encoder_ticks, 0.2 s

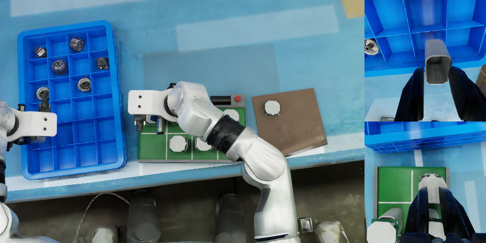R joints -92 -15 73 35 40 44 52, 323 85 96, 0 49 -87, 100 2 1, 13. L joints -76 83 -82 37 -10 -11 -78, 271 363 109, -2 9 -100, -100 -7 1, 27. Camera 159 -10 859, 19 4 -98, 2 -100 -3
997,1882,2873,2448,2499,2551,2636,13,1182,2990,1118,2464,1939,1928,1159,27

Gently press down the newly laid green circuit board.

1003,1882,2872,2445,2503,2556,2633,13,1175,2992,1120,2463,1943,1928,1157,18
